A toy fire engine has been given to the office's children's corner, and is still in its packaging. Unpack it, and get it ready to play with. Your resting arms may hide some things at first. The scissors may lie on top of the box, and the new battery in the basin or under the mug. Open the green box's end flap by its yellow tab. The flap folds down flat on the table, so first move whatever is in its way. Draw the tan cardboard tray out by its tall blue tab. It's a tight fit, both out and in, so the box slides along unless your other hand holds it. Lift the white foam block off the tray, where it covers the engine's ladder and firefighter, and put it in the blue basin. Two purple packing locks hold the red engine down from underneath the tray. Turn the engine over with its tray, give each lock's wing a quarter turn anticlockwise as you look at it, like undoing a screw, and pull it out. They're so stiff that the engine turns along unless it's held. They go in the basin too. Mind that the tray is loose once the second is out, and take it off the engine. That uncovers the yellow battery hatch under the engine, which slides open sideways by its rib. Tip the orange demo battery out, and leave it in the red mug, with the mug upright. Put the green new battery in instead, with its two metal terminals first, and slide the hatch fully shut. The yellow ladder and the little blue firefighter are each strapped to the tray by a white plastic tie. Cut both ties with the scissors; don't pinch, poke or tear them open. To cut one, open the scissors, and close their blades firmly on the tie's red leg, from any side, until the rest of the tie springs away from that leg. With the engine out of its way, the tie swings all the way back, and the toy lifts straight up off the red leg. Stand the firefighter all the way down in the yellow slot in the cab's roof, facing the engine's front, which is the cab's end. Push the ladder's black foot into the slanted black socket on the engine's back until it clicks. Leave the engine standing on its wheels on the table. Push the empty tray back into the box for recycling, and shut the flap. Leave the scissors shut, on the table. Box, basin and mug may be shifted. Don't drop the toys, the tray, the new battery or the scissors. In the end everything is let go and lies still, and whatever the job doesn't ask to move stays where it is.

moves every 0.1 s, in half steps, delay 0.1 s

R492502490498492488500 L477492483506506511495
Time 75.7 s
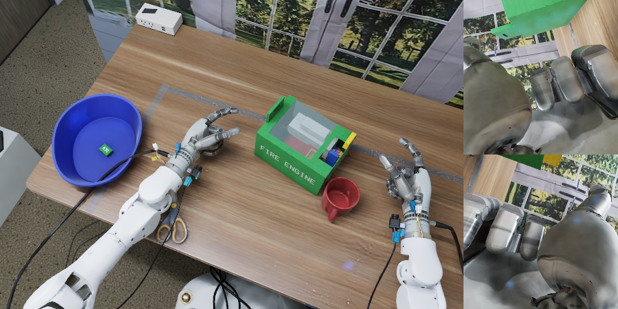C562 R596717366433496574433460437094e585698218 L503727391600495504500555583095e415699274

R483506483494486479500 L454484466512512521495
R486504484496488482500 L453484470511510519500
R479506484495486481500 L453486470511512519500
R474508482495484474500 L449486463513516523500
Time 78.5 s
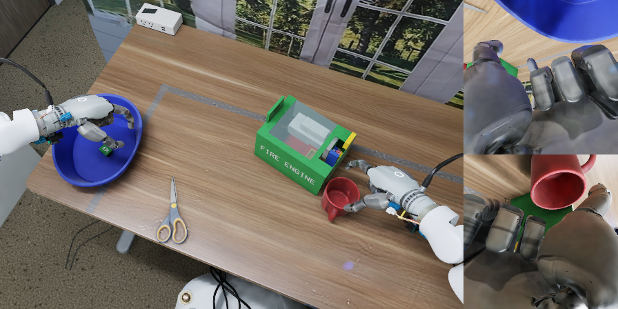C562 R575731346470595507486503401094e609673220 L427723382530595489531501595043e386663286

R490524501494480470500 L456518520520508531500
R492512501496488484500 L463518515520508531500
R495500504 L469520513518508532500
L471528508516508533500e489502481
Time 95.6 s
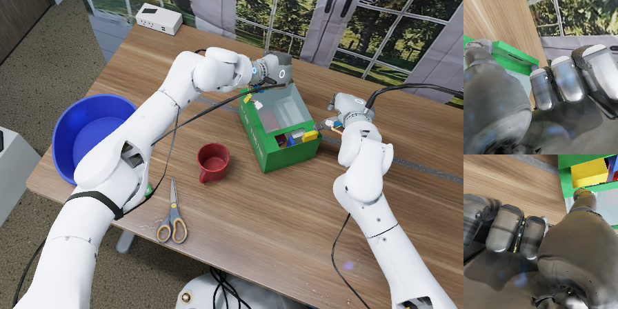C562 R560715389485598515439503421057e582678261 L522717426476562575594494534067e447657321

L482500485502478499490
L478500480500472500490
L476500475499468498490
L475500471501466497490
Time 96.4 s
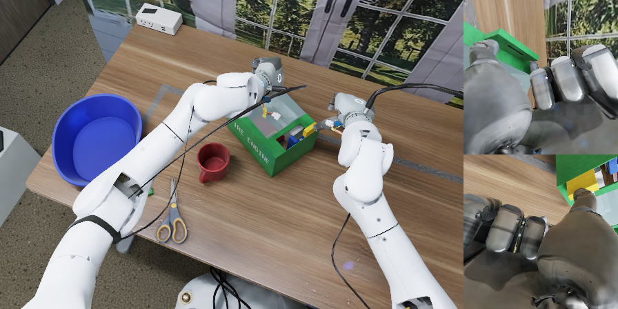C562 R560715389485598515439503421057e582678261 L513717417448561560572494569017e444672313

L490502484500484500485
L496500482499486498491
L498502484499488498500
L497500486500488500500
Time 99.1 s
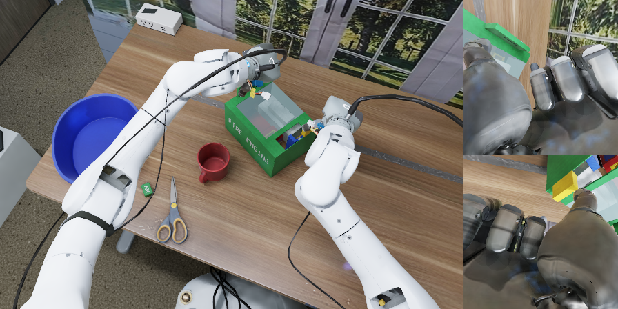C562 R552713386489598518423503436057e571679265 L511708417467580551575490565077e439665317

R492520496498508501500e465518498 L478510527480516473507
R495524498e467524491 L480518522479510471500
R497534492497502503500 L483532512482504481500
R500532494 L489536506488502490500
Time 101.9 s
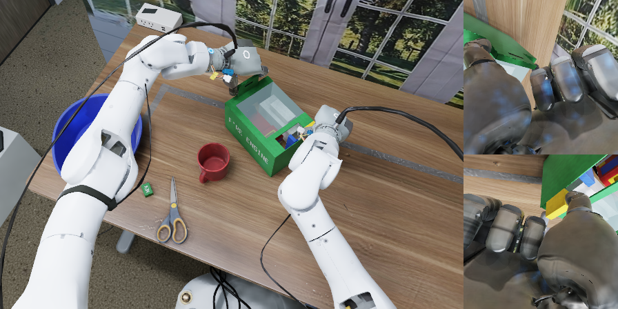C562 R551721386490598519420503440036e560685263 L508718422490591540578483560070e444650323

R499504498 L501504497
R499504498 L499504498
R510508480501500502490 L501504497
R520512461 L501504497e495506498
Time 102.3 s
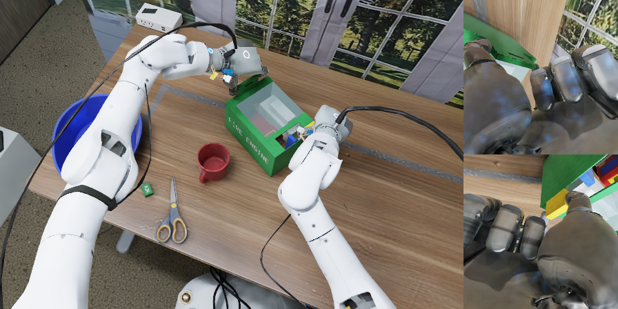C562 R552721385490598519420503440036e562687261 L508718422490591540578483560070e445650323

R527514452503500503490 L501504497e495508498
R527518452 L499504496e495508498
R527524452501500504490e514538444 L499504498e495508498
R528526454e509538442 L499504498
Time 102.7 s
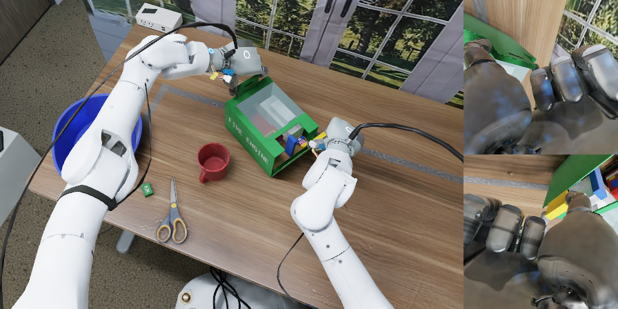C562 R558722376488597522420504440036e567692253 L508718422490591540579483559070e445650323

R528532454501500504490 L499504498e495506498
R527536456 L499504498
R525540457503500503490 L499504498
R526544459 L499504498
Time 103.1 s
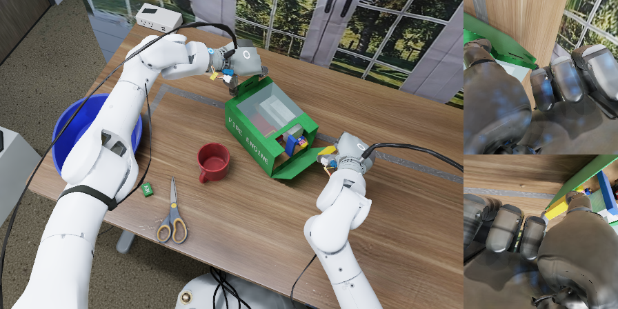C562 R564727369486596524420504440036e569698242 L508718422490591540579483559070e445650323

R524550460501500502490 L499504498
R523552462 L499504498
R519554465501500502490 L501504497
R514554469501500504490 L501504497
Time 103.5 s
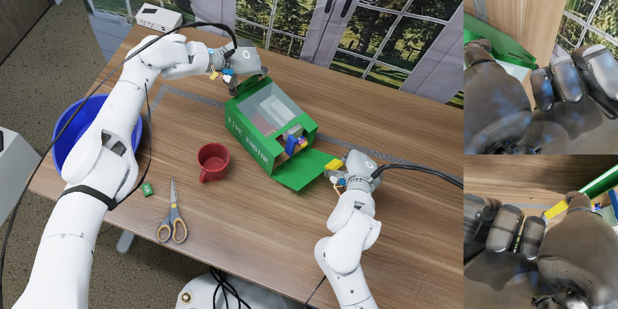C562 R569735362485595526420504440036e571702232 L508718422490591540578483560070e445650323

R511556473 L501502497
R510556475501498504490 L501502497
R507560478 L501502497
R504560482501500502490 L501502497
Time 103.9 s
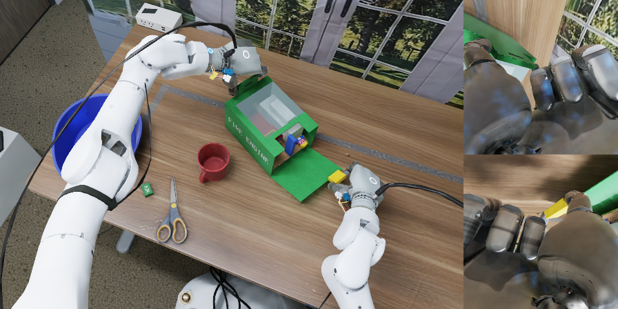C562 R572746358483595528420503440036e570704225 L508718422490591540578483560070e445650323

R500550487501500502490 L501502497
R497540492501498502490 L501502497
R496534495503498501490 L501502497e495508498
R496534495
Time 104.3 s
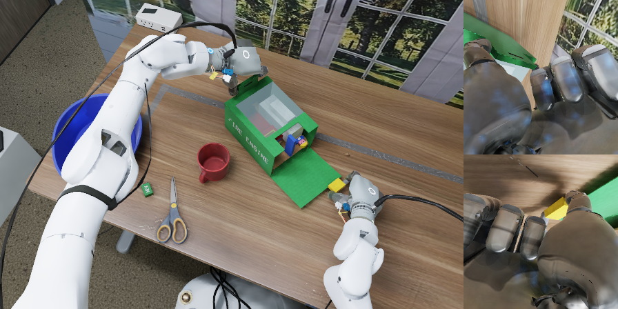C562 R573754356482594529420503440036e568705221 L508718422490591540578483560070e445650323

R495518498501500502514
R495502498501500502513
R492476501503498501510
R489452504507498502500
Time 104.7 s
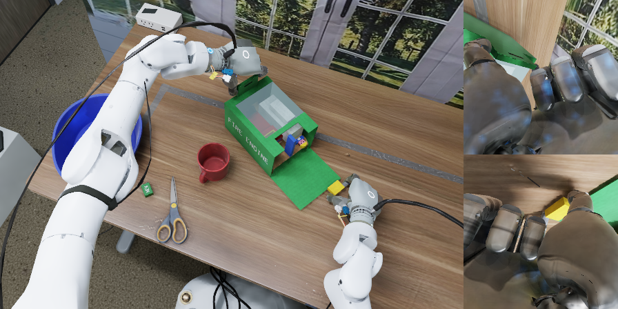C562 R573755356481594529420502440043e568706219 L508718422490591539578483560070e445650323

R477444519518496504500
R463454528526494508500
R454470531523496511500
R448478533520496514500
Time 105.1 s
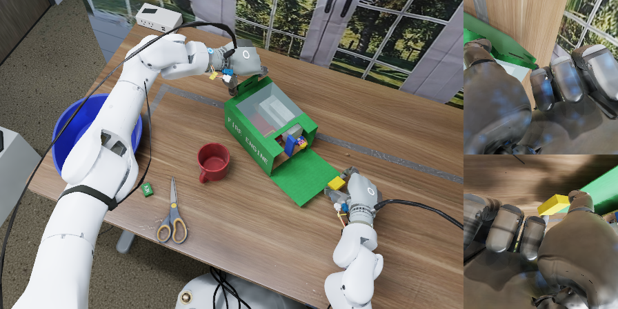C562 R567747360476588541421507439043e566707218 L508718422490591539578483560070e445650323

R453480536518496515494
R465482534517500513494
R466482536518502515493
R462484535519502517495
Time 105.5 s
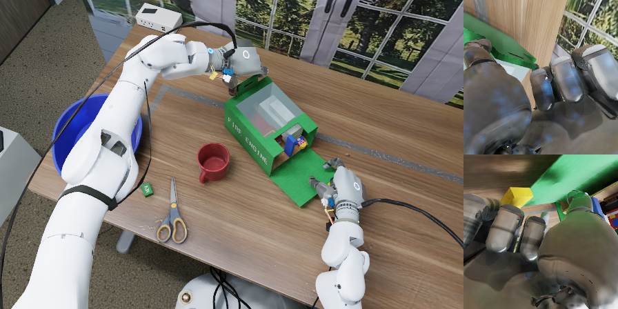C562 R557744367464579550422504438036e560708219 L508718422490591539578483560070e445650323

R467486531518504515493
R469488526517504513495
R459486523515500514500 L504502494
R459486517510496509500 L509502490
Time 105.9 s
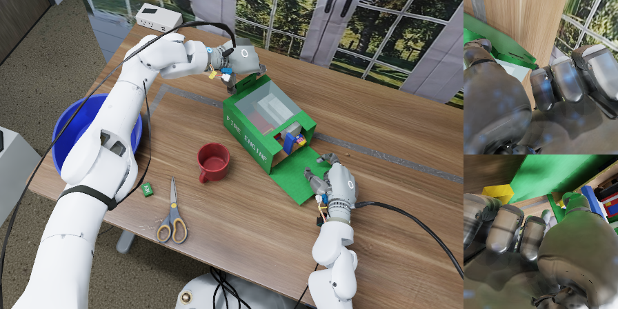C562 R552743371459569560419503441028e555709221 L507718423489591540577483561070e444650323

R471486515510500505500 L509502490
R494488513512506504500 L508502493
R490490512510504505500 L506502494
R491492510508502504500e498498507 L506502494e496506499
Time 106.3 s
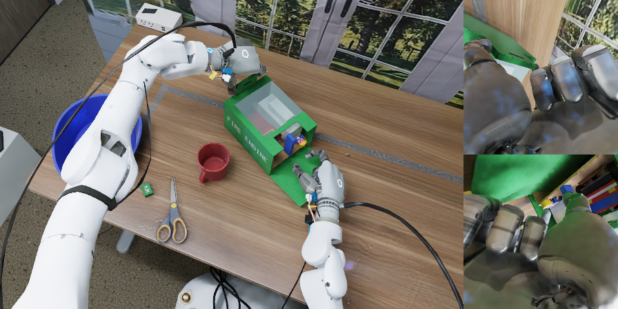C562 R547742373456563564419503441028e552709222 L507718423489591540578483560070e444650323

R493492511510504503500 L504502494e495506498
R492488513510504503500 L502502495
R490488512510502505500 L502502495
R495488510507502502500 L501502496
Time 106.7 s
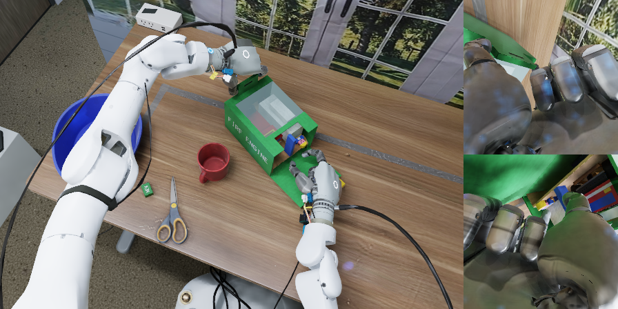C562 R545742374455558568418502443028e551709223 L508718422490591540578483560070e445650323

R502492506 L501502496
R504488505
R505488507
R504488505
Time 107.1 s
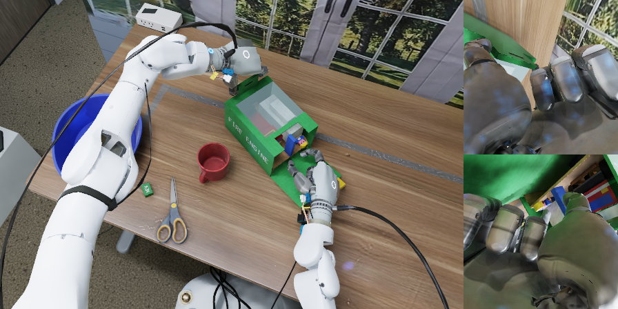C562 R545742375455558568418503443028e550709223 L508718422490591540578483560070e444650323

R504486505
R504488505
R504488505
R504488505
R504488505
R504488505
R502490506
R501492504
R501496502
hold
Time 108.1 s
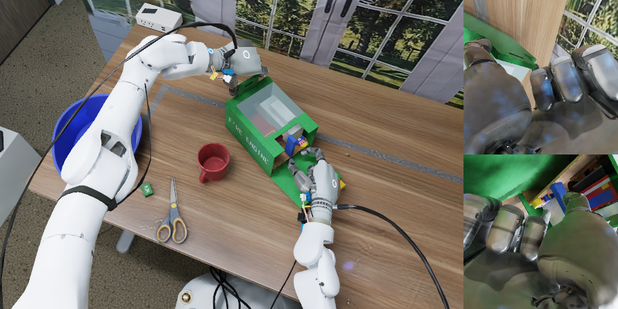C562 R545741375455557569417503444028e550708224 L508718422490591540578483560070e444650323

hold
R491498516
R480498533
R471496542
R471498542
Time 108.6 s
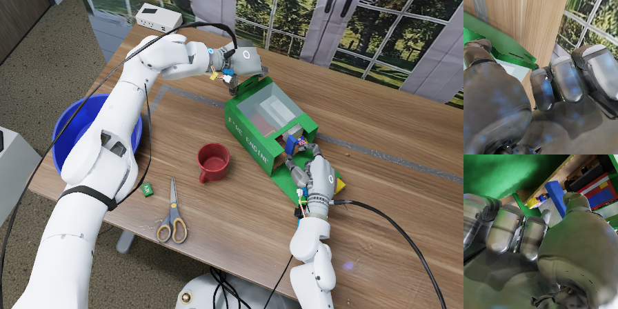C562 R542740380455557569417503444028e549707228 L508718422490591540578483560070e444650323

R483500525499500498472
R494502508499500498472
R502506499500500500495
R502506499498500501495
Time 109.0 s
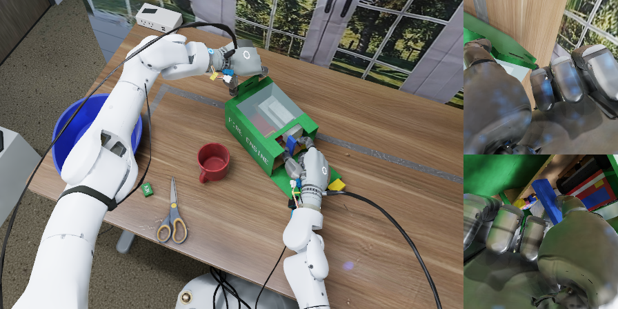C562 R539740384456557569417504444008e547706232 L508718422490591539578483560070e444651323

R500506500498500501495
R506504498498496501495 L499500498500496500490
R510504499500492500495 L500500494500492500490
R517504500499488498495 L503500490502488499490
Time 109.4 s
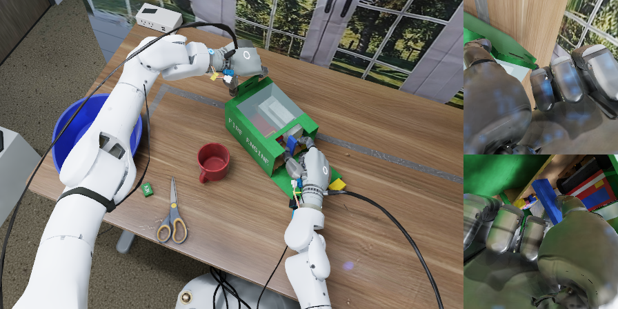C562 R540740384454557568419504442008e549706232 L508718421489592539577483562070e442654322

R519504500499488498495 L502500489502486499490
R522504501500486500495 L503500486502486499490
R522504501500484500495 L502500487502486499490
R524504502497484499495 L503500486502484499490
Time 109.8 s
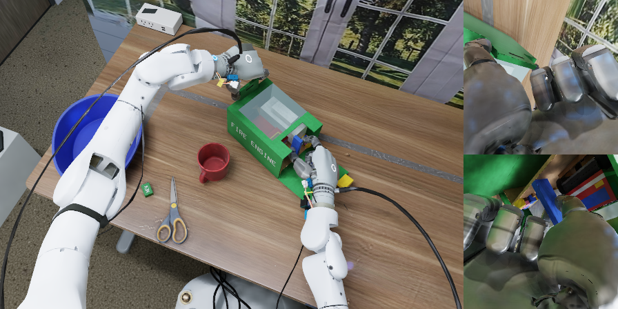C562 R544740384447557563425504434008e555705233 L509718418485591538571483569070e436665317

R522504503497488499495 L503500486499486498490
R518504502500492500495 L503500490499490498490
R515504501500492500495 L504500492499490498490
R518504502500490500495 L505500490499488498490
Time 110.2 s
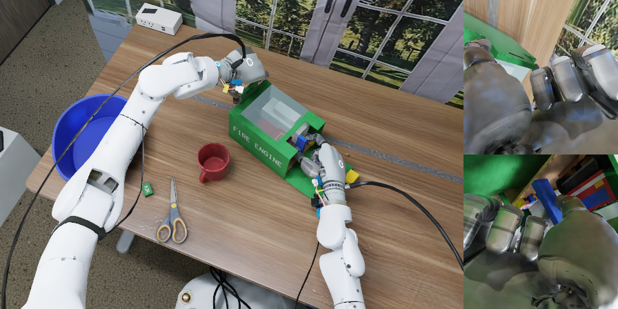C562 R547740384442557559430504428008e560704235 L509718416482591537565483574070e434671314

R515504501499492498495 L506500492500490500490
R513504502499494498495 L504500492502492499490
R513504502498492501495 L504500492499492498490
R511504500 L504500494499494498490
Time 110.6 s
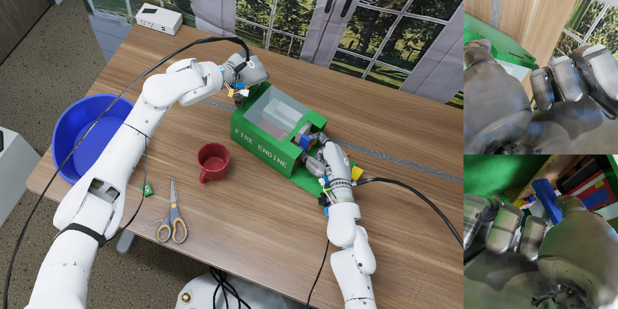C562 R549740385439557555435504424008e563702237 L509718414480591536561483578070e434675311

R509504501 L504500499
R506504500
R506504498
R504504499
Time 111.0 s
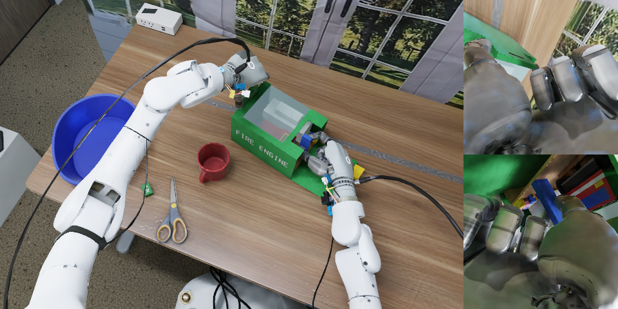C562 R549740385438557554436503424008e565702237 L509718414480591536560483578070e434676311

R504504499
R504504499
R504504499
R504504499
R504504499
R504504499
R504504499
R504504499
R504502499
R504502499
R504502499
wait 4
R517502488
R532502476
R544502467
R549504463
R548502462 L497500503
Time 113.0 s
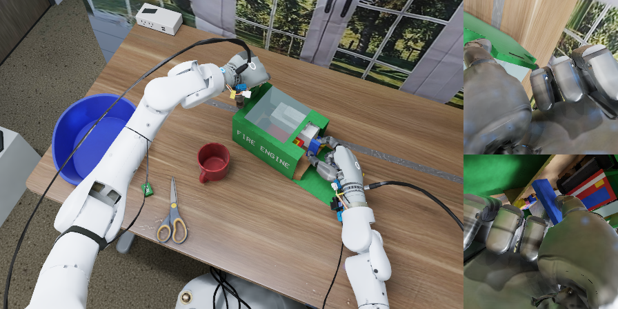C562 R557740379438557554436503424008e568702233 L510718413480591536560483578070e434676311

R548502462 L497500503
R546502462 L497500503
R546502462 L495500504
R546502462 L495500504
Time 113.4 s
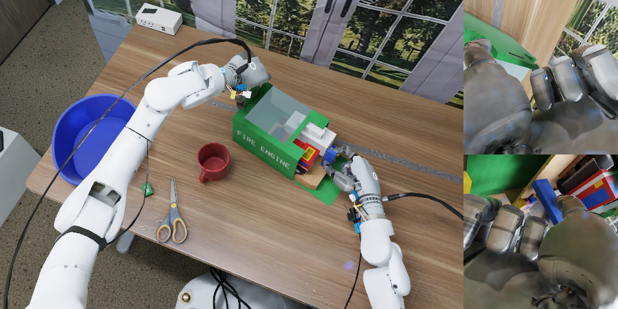C562 R567740372439557555435503424008e573703226 L510718413480591536560483578070e434676310

R544502463 L495500504
R544502463 L495500504
R543502461 L495500504
R545502460 L495500504
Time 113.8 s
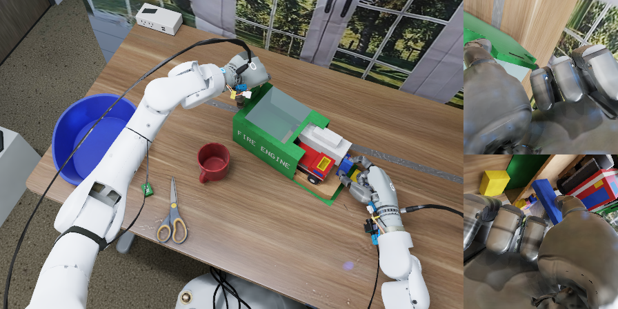C562 R576740364439557555435503424008e577702220 L510718413480591536560482578070e434676310

R544502463 L495500504
R544502463 L496500506
R544502463 L496500506
R544502463 L495500504
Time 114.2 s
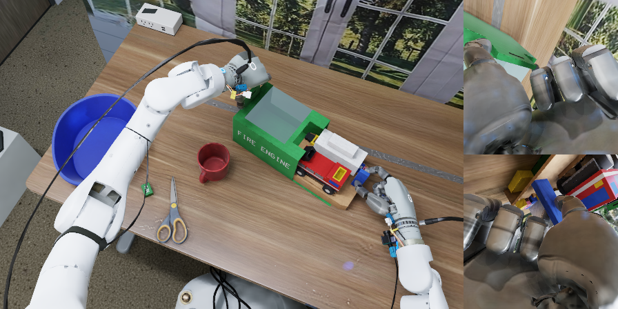C562 R586740357439557555435503424008e581701215 L510718413481591536560482578070e434676310

R542502464 L495500504
R540502464 L496500506500498500519
R542502464 L496500506500498500519
R522502479 L495500504500498500515
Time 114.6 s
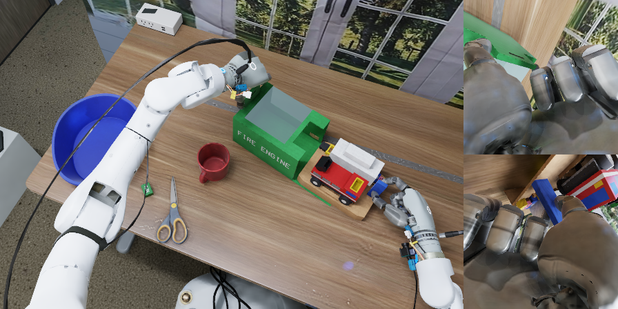C562 R596740350439557555435503424008e584699212 L510719413480591535560483578080e434676310

R502500495 L496494506
R490498501e506496498 L508460504499498496500
R490498501e506496498 L516430498495500493500
R488500502 L522422503499500490500
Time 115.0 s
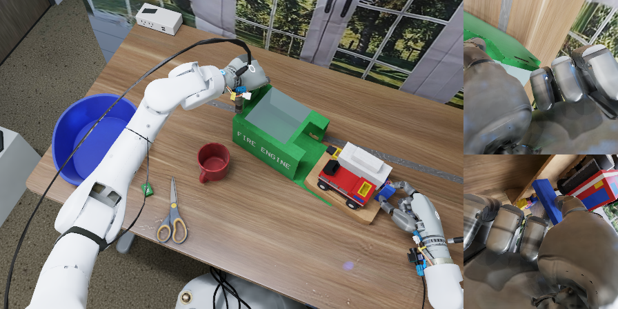C562 R598740348439557555435503424008e586698211 L511717410480593531560486579082e435676311

R486498503 L538440495496500489500
R486498503 L554464479492500488500
R488500502 L547474483494502489500
R488500502 L543478484495500491500
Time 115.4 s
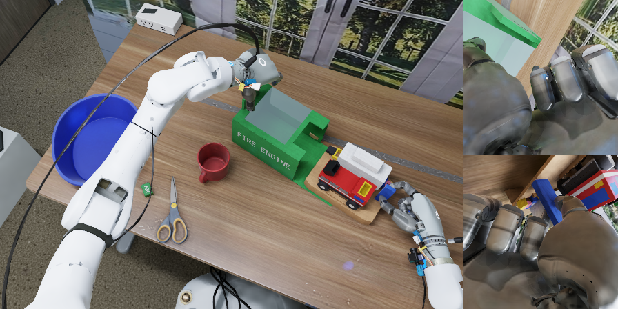C562 R598740348439558555435503424008e586698211 L519712406487596526561487578082e439675311

R486498503 L551482477492500490500
R486498503 L564484471492502488493
R488498502 L561488474492500490493
R488500502 L555492476493500492494
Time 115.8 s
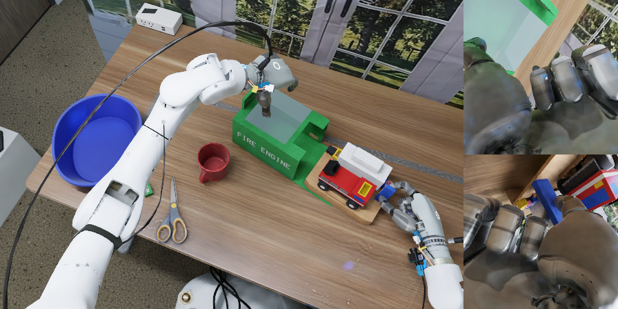C562 R598740348439558555435503424008e586698211 L529711400492598520561489579077e443676311

R486498503 L554494474494500494500
R486498503 L551496475494500494500
R488498502 L551496475493500492500
R488500502 L551496477493500492494
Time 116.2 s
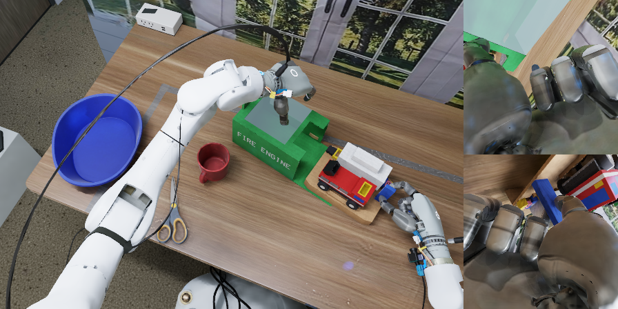C562 R598740348439558555435503424008e586698211 L540712393496599515562490578073e448677310

R486498503 L549498478494500494494
R486498503 L551498475494500494495e517498500
R488498502 L551496477494498494500e517498500
R488500502 L550496480495500493500
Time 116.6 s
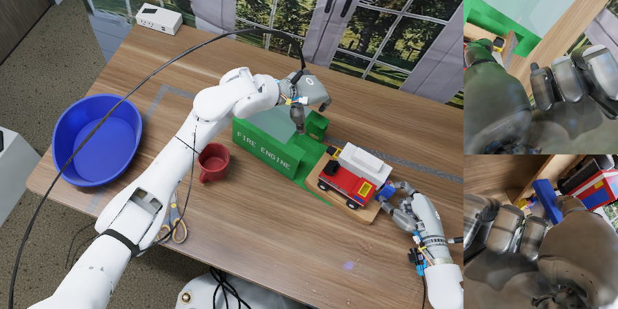C562 R598740348439558555435503424008e586698211 L550714387499600510562493578063e453678308

R486498503 L552494479495500493500
R486498503 L552496479494498494494
R488498502 L552496479493498492494
R488500502 L551496482493500492500
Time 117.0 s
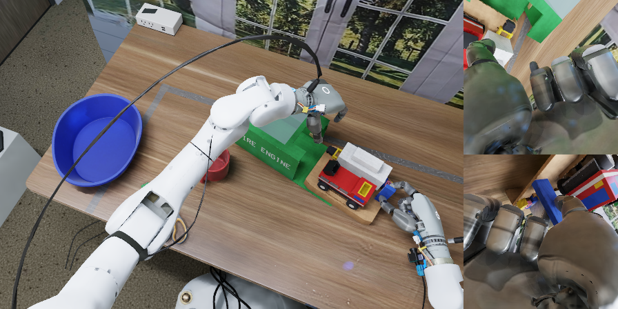C562 R598740348439558555435503424008e586698211 L561715381504600505562494578056e458679307

R486498503 L549498482493500492500
R486498503 L556500480492498490491
R488498502 L561502476490498489491
R488500502 L561504474490498489500
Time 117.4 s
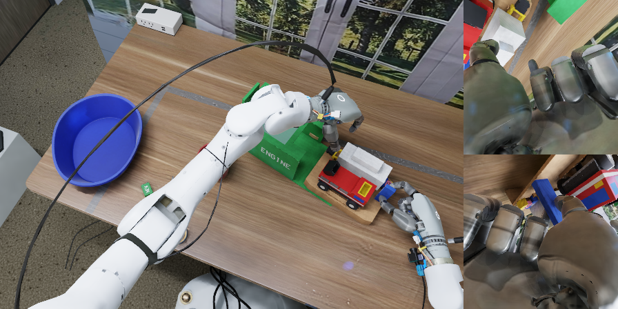C562 R598740348439558555435503424008e586698211 L572718374510600498562495578047e463678305

R486498503 L542500487493498492500
R486498503 L533504492493498492500
R488498502 L528508496493496492500
R488500502 L526508495493496492500
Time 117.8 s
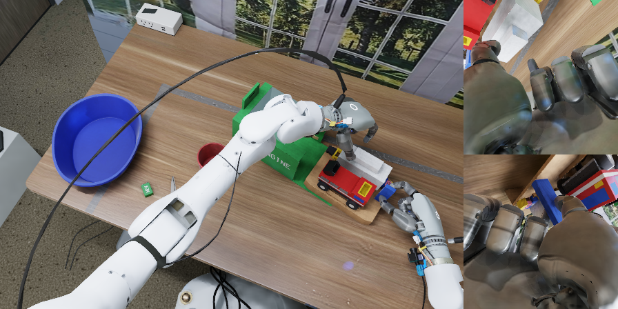C562 R598740348439558555435503424008e586698211 L579721370515599492562497578047e468678304

R486498503 L522504496495498491500
R488498502 L517504500495498493500
R488498502 L513502502496498495500
R486498503 L513498502
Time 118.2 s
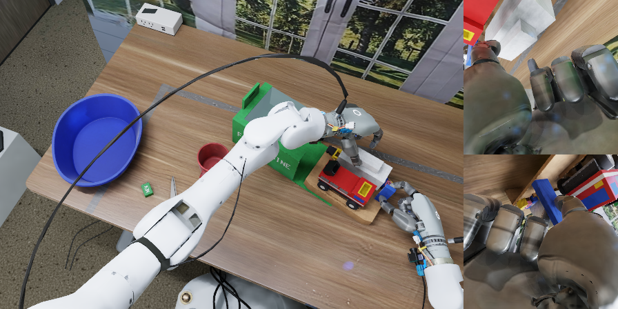C562 R598740348439558555435503424008e586698211 L583724368519597488561497579047e470678303

R486498503 L512494504498498494500
R488500502 L512494504498498494500
R488500502 L512496504496498495500
R486498503 L509492507
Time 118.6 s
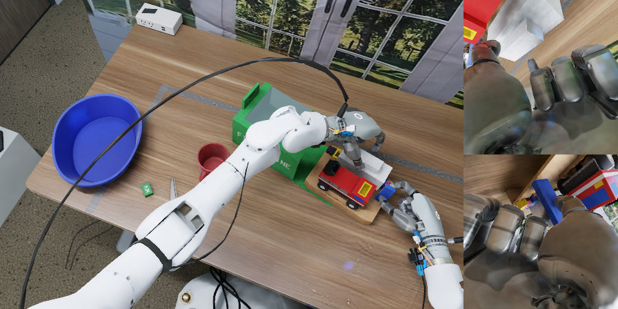C562 R598740348439557555435503424008e586698211 L585725366521597486561498579047e471677303

R486498503 L504488511
R488498502 L502486512
R488500502 L502486512
R486500503 L502486512
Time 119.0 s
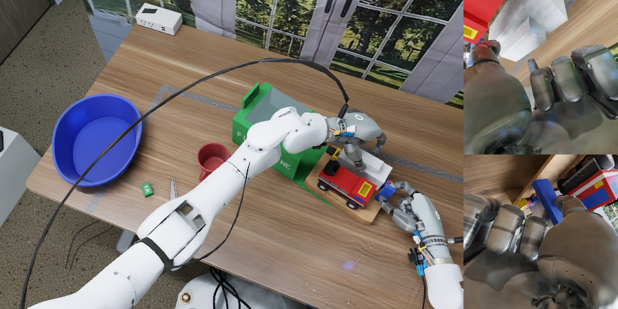C562 R598740348439558555435503424008e586698211 L585726366522597486561498579047e472677302

R486498503 L501486510
R488498502 L501484510
R488498502 L502484512
R486498503 L502486512
R486498503 L501486510
R488500502 L501486510
R488500502 L502486512
R486498503 L502486512
R486498503 L501486510
R488498502 L504500511502494499500
R488500502 L505514515503492501500
R486500503 L507524513503492501500
R486498503 L507528513503492501500
R488498502 L502514512500494500460
